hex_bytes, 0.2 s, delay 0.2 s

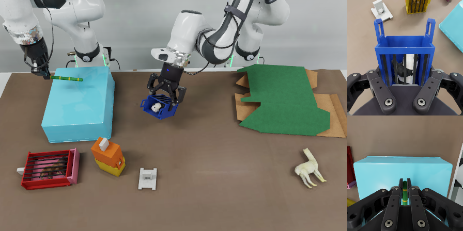R -453 685 676, -5 100 -1, -9 1 100, 11. L -35 760 599, -30 82 -48, -84 1 54, 79. Camera 889, 2 81 59, 100 -2 0

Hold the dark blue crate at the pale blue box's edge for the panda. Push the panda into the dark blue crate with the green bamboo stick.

8008018067F78027FFFF58676DC8849328D06F38C9
